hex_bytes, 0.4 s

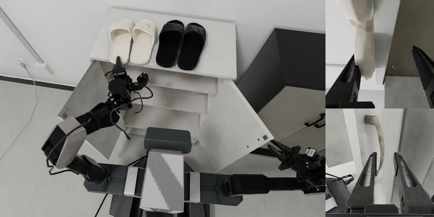R 425 681 205, -72 -1 69, 69 0 72, 22. L -162 591 511, -18 -3 98, 3 100 3, 58. Camera 576, 2 89 46, 100 -2 0

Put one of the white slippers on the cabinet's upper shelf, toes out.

80080080080180D81BC717E76477538138017F9950
